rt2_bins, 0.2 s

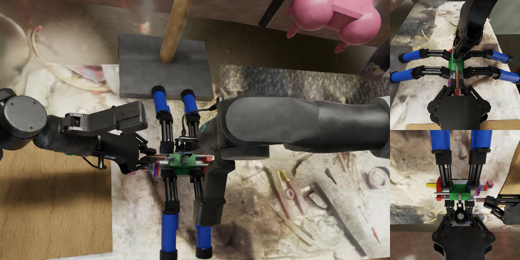R 393 8 138, 29 -2 -96, 2 100 -1, 26. L 394 81 99, -1 -87 -50, -100 1 -1, 11. Camera 154 193 707, 43 -30 -85, -11 -95 28

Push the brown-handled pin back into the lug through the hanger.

0 128 127 127 128 128 128 255 128 128 128 128 128 128 255
